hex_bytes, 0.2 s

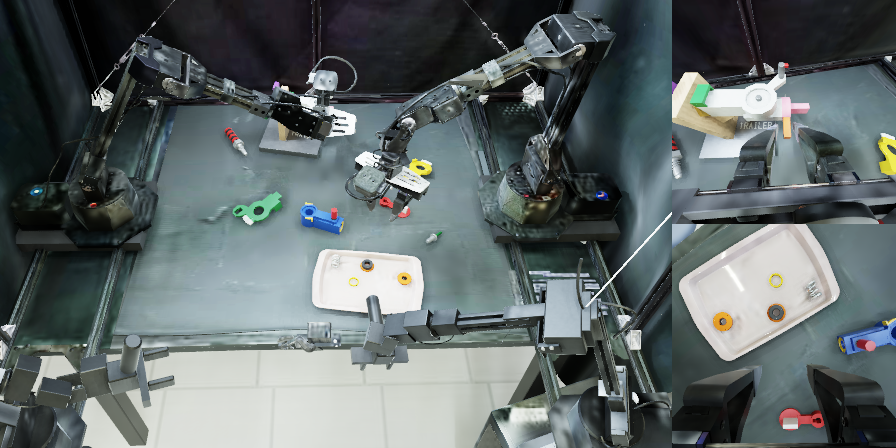R 101 897 806, -16 97 -21, -81 -1 59, 42. L -17 917 1103, 14 59 79, 99 -1 -17, 22. Camera 1017, 0 76 65, 100 0 0

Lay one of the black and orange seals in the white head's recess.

8757DA8D381D7FB7974918008008008008008009F4
